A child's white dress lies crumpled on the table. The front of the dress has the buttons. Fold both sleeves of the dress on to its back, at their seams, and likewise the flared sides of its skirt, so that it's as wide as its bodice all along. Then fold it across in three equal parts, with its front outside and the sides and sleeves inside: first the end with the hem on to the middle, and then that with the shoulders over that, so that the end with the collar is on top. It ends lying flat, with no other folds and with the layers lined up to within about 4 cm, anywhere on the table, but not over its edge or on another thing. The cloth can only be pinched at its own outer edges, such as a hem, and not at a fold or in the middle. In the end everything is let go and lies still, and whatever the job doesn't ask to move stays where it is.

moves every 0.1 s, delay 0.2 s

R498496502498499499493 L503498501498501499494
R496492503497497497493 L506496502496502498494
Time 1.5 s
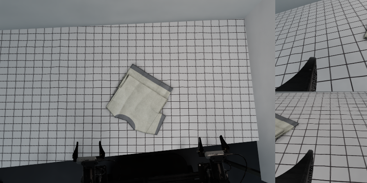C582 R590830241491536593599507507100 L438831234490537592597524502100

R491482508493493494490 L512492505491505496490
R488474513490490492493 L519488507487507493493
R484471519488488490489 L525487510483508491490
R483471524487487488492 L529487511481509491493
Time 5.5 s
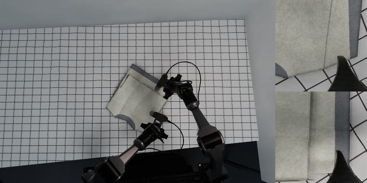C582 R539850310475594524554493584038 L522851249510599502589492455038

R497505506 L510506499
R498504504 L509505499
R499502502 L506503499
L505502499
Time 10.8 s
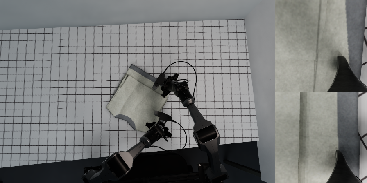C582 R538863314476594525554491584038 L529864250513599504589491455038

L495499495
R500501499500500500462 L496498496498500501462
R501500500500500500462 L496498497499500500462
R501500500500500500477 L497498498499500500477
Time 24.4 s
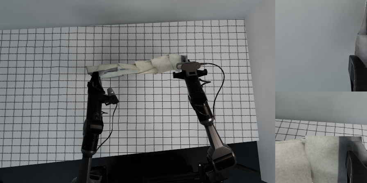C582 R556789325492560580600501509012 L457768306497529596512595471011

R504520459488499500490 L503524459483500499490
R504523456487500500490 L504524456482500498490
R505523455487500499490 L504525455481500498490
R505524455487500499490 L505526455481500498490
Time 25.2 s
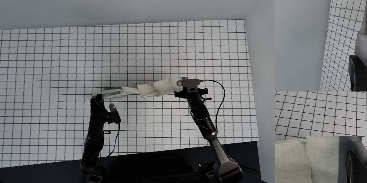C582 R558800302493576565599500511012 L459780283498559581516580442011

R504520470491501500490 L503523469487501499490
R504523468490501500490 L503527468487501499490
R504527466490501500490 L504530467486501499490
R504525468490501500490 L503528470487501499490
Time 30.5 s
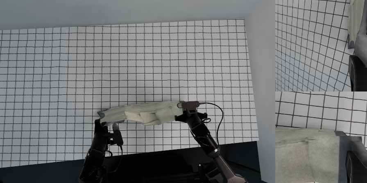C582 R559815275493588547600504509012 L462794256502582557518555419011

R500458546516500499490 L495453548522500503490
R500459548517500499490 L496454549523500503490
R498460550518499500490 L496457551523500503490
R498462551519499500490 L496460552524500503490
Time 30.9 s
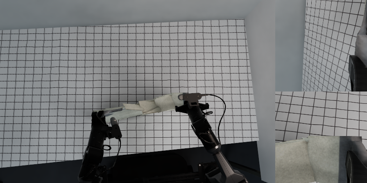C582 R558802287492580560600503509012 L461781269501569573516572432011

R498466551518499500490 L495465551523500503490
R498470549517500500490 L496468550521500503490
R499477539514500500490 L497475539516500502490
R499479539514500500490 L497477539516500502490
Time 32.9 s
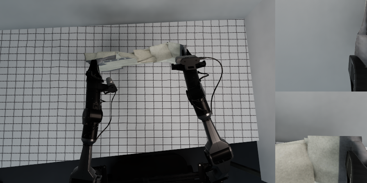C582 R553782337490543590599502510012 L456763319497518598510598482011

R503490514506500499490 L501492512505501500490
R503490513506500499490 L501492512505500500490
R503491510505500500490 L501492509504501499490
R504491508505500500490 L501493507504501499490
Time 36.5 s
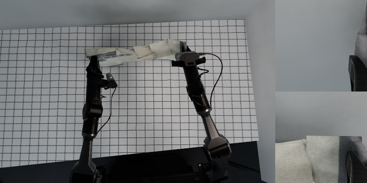C582 R554785340490545589599501511012 L456765323497519598510598482011

R503516474489501499490 L503510475491500499490
R502514468489500499490 L504510470490500499490
R501512464490499500490 L506509467490500499490
R499511462490499500490 L506509465489500499490
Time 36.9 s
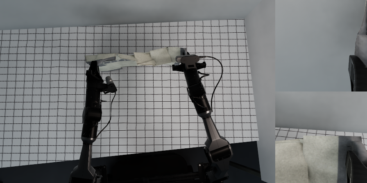C582 R556791334492556583600501509012 L455769318497527596511596473011

R499511461490499500490 L506510464489501499490
R499511460490499499490 L506510464489501499490
R500512460490500499490 L506511463489501499490
R500512459490500499490 L507511462489501499490
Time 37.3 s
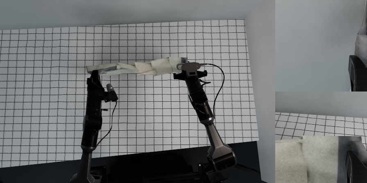C582 R557794324492564577600501509012 L456771308497537593513592464011

R501513458490500500490 L506512461489501499490
R501513457490500500490 L507513461489501499490
R501514456490500500490 L506514460488501499490
R501514455490500500490 L507515459488501499490
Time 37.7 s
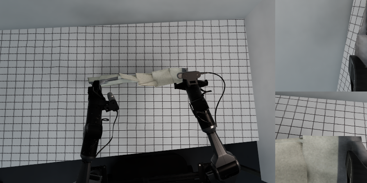C582 R558797312493570571600500510012 L457774297497546589514588454011

R501514455490500500490 L506515458488501498490
R502514455490500500490 L506516457489501498490
R502514454490500500490 L506516458489500498490
R502516454489501499490 L506517458488500498490
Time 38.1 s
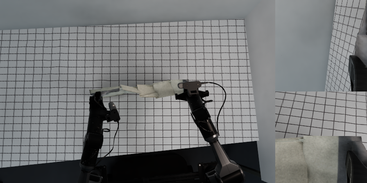C582 R559800299493576564599501510012 L458777285497556583514582445011

R502518454489501499490 L506518457488500498490
R503521455489501499490 L505522457487500499490
R503523455489500499490 L505525456487500499490
R503526455489500499490 L504528456486500499490
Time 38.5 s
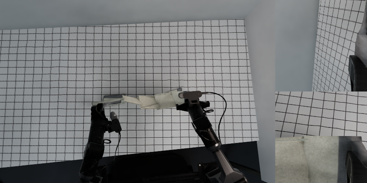C582 R560804286494582557600501510012 L460781273499564577516576437011

R503528455489500499490 L503530456485501499490
R502521468492501500490 L502522468489501499490
R503522470492501500490 L502523469488501499490
R503525468491501500490 L504527467487500499490
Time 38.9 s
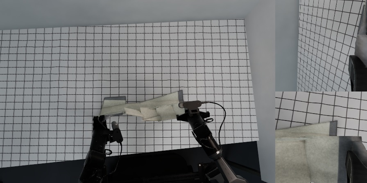C582 R561811274494587549599501510012 L461788261499573568517567428011

R502521472492500499490 L503524471489500499490
R501525472492500499490 L503528470487500499490
R502528471491500499490 L503531469486501498490
R502525475492501499490 L503527472488501498490
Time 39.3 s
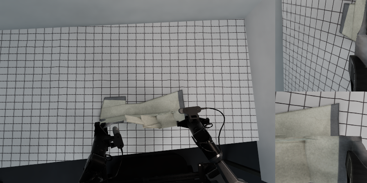C582 R562817266495590543600501510012 L462795253500580560518559421011

R501527476492501500490 L503531471487501498490
R500530476492500500490 L503534470487501498490
R500526479493500500490 L503530473488502498490
R500527479493500500490 L503532472487502498490
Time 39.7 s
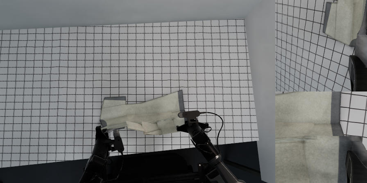C582 R563825259497593536600500509012 L463803246502586551519550415011

R500529480492500500490 L503535471485502498490
R500524483494500500490 L502528476488502499490
R500524485493500500490 L502530476487501500490
R500526487493500499490 L501532475485501501490
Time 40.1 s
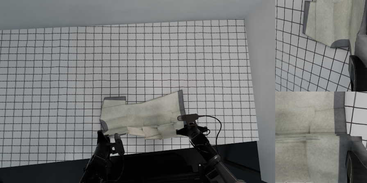C582 R563833254496595530600501509012 L464812239504592540520538410011

R500522488493500499490 L501526479488501501490
R500521489493500499490 L501526480487501500490
R500519490494500499490 L501526481487501500490
R501520490494500498490 L502527480487502500490
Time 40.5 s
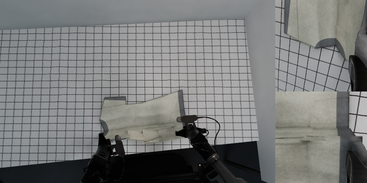C582 R563839252496597525600502509012 L464819235504595531521530407011

R502516491495500498490 L501521484490502501490
R502514491495500499490 L501518487492502500490
R502513491495500499490 L501516488493502500490
R502513492495500499490 L502516488493502500490
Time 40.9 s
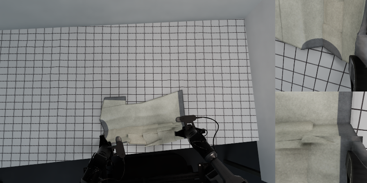C582 R563843251497597522600501509012 L464825231505597523521521405011

R503513492495500499490 L501515489493502500490
R503512493496500498490 L501514490493502500490
R503510493496501498490 L501511491494502500490
R503510493496501499490 L501511490494502500490
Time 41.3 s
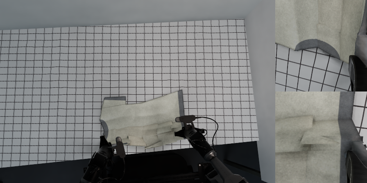C582 R563845250496598520600502509012 L464828229505598519522517404011

R503510492496500499490 L501512490494502500490
R503510492496500499490 L501512490494502500490
R503509493497501499490 L501510492495502501490
R503507493497501499490 L501507493496502501490
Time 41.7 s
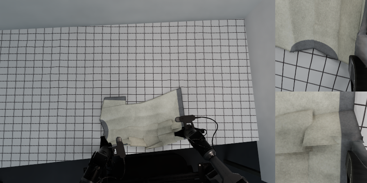C582 R563846250497598518600502509012 L464830228506599516521515403011

R503506494497501499490 L500506493496502501490
R503506494497501498490 L500506493497502501490
R503506494497501498490 L500506493497502501490
R502505494 L500505494497502500490
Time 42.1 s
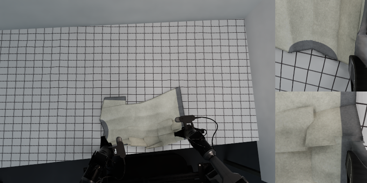C582 R563847250496598518600502509012 L464831228506599515521514403011

R502503495 L500503496
R501502496 L500501497
R501501497
R500501498
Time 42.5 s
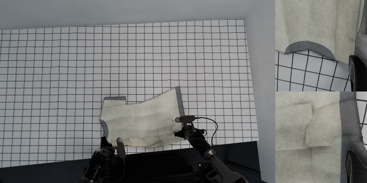C582 R563848249497599517600501508012 L465832226506599513520512403011

hold
hold
hold
hold
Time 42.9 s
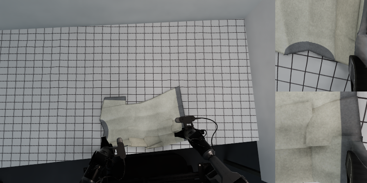C582 R563848248498599516600501508012 L465832226506599513519512403011

hold
R501503499502500500490 L500504497498500500490
R501508497503500500490 L501508495496500500490
R501517494506500501490 L501516490491500499490
R499522494509500502490 L502523486487500499490
R498525494511499503490 L502525486483500498490
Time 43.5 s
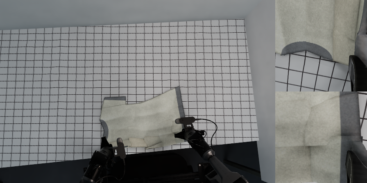C582 R564850247499599516600499508012 L465834225506599510520509402011

R497526495512499504490 L502523489482500498490
R497521498511499504507 L501518498481500497490
R496516499508499504500 L501514505481500497490
R496508501506499503524 L500510514485500497490
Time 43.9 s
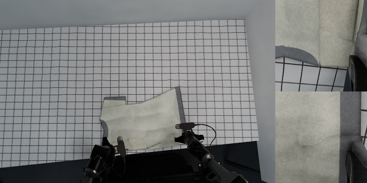C582 R565859243499597525600499508012 L465842221507599490521489403011

R495504502504499503524 L500507520489500497490
R496496503502499502521 L500505519493500498514
R497491503501499501508 L500504515496501499509
R496479507501501501500 L500505510497501499528
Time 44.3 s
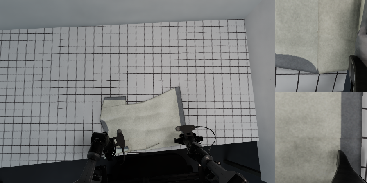C582 R565862243497595531600500508036 L464847225510596473521471407012

R495467512502503502500 L500506508496501500521
R494466517499508504500 L499507512498501500512
R495471520496512505500 L499506518
R495481523493516507500 L498496525505500499500
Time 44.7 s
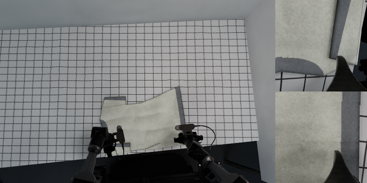C582 R564856245497595532600501507041 L464849228510594468521466408040

R494489524491518508500 L498486531509500499500
R494494524490519509500 L497477535515500500500
R494495524490519509500 L496471536517501501500
R495496517493513507500 L496476525514502502500
